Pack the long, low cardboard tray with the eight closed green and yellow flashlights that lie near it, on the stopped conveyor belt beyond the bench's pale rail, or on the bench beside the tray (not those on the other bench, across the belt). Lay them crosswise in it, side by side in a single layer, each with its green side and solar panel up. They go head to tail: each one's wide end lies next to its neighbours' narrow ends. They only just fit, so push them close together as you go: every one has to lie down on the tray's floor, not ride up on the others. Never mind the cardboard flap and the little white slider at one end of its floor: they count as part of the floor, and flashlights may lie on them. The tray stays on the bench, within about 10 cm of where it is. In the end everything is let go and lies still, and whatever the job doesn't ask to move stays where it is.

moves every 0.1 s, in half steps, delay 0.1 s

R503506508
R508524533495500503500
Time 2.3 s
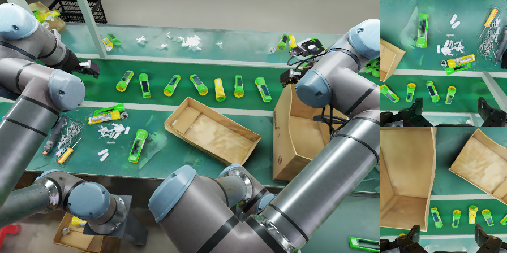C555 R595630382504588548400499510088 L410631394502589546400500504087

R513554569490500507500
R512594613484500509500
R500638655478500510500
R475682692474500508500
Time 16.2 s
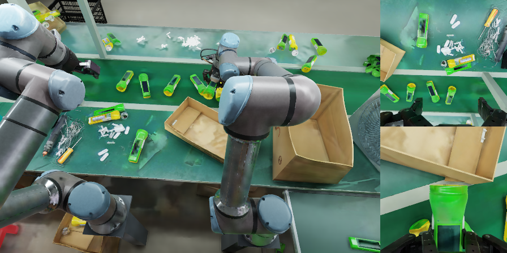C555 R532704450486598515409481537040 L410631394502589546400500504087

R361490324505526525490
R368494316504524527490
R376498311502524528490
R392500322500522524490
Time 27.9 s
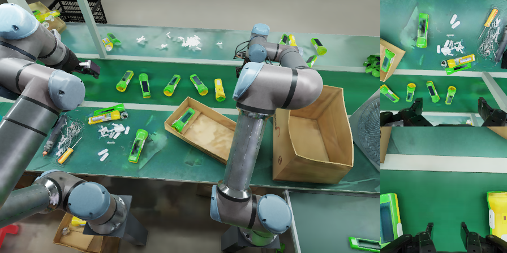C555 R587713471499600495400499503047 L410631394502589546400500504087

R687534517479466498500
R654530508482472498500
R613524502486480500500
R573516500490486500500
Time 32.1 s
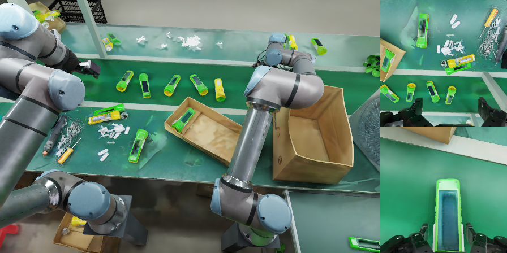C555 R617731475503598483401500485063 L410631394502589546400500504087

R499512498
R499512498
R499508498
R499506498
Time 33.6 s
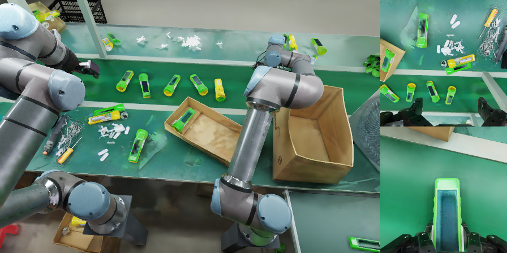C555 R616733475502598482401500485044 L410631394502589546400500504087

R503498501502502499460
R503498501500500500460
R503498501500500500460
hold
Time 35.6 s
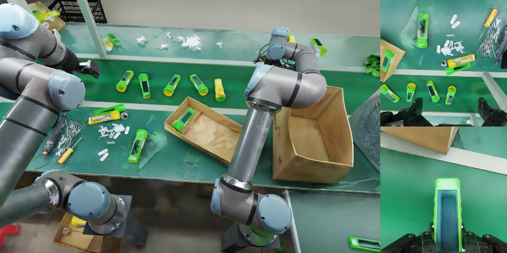C555 R616722474502598482401500485040 L410631394502589546400500504087

R485454493
R485456493
R485454493
R483454493
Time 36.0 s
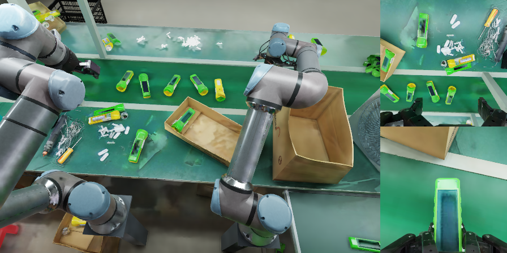C555 R615717474502598482401500485040 L410631394502589546400500504087

R485456493
R488466496
R491476497
R493484500
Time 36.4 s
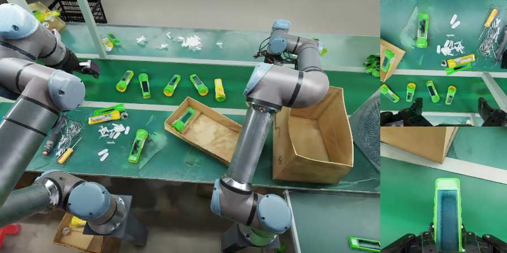C555 R614712473502598482401500485040 L410631394502589546400500504087

R496490501
R496494501
R496494501
R496496501
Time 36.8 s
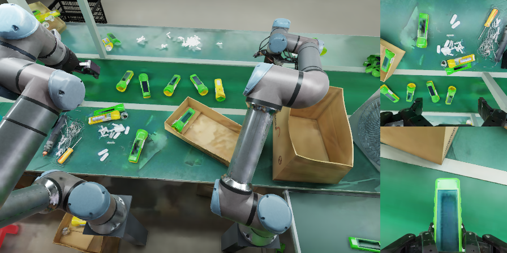C555 R613711473502598482401500485040 L410631394502589546400500504087

hold
hold
hold
hold
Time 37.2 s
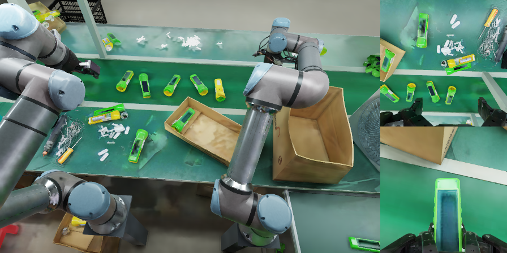C555 R613710473503598483401500485040 L410631394502589546400500504087

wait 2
R493500497
R469494494503506501490
R430488487506514501490
R385478478508522502490
R337470462511532505490
R297466441512540506490
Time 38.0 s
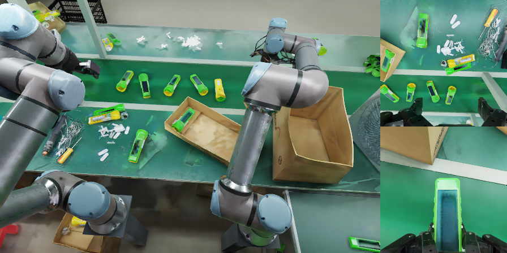C555 R606709471501599484401500490040 L410631394502589546400500504087

R261462417513546508490
R307470429510536508490
R291472409510540510490
R279474385509544513490
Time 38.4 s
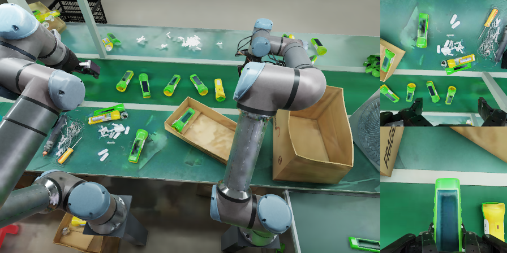C555 R581705464496599489400497507040 L410631394502589546400500504087

R324480403505536511490
R303480376505542514490
R293484351503544515490
R334488376502536513490
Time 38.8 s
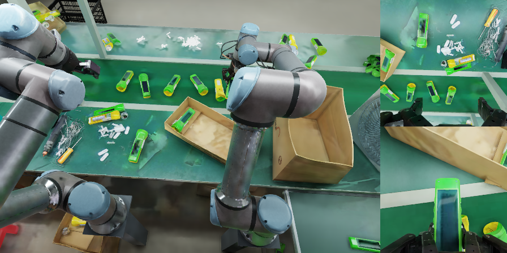C555 R557702451490599494403492523040 L410631394502589546400500504087

R326492353500538514490
R326496336499540516490
R323500318497542517490
R362500353497534514490
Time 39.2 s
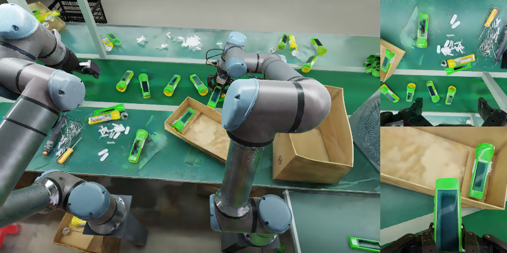C555 R535701434483599496409486538040 L410631394502589546400500504087

R373502352496532515490
R393506363495528513490
R405506373495526513490
R427506397495520511490
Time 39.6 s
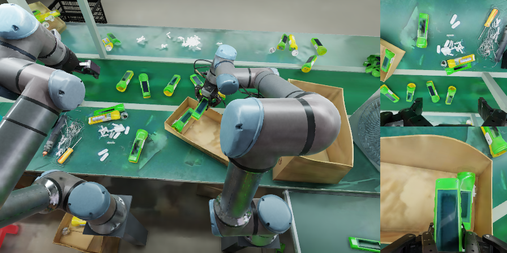C555 R519701416477597498416481551040 L410631394502589546400500504087

R452504431497514507490
R472502459498508504490
R485502479
R493502490
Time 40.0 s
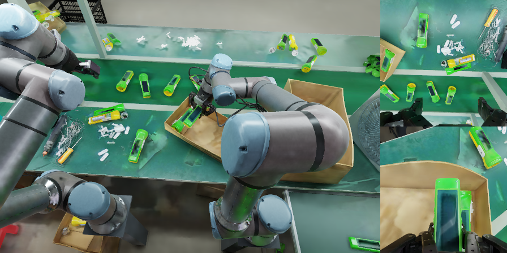C555 R512702406473596498420479557040 L410631394502589546400500504087

R497500495
hold
hold
hold
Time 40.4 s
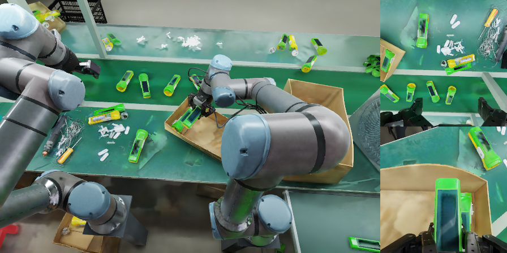C555 R511702405473596498421479557040 L410631394502589546400500504087

hold
R499512503
R498524504
R496532505
R493540505
R493544505
R492542503
